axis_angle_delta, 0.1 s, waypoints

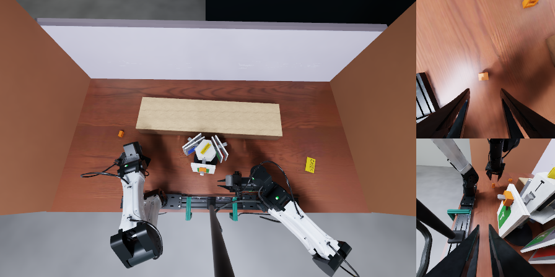R 79 -33 158, 3 93 -37, 100 -1 6, 16. L 165 366 83, 17 37 -91, 93 -38 2, 49. Camera 23 32 896, 34 -1 -94, 1 -100 1

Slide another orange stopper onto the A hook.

right position: 0.0 0.0 0.0; rotation: -0.52 -0.46 -0.71 0.2; gripper: 1.6
left position: -0.8 0.1 -0.8; rotation: 0.13 0.80 -0.59 1.1; gripper: 5.0
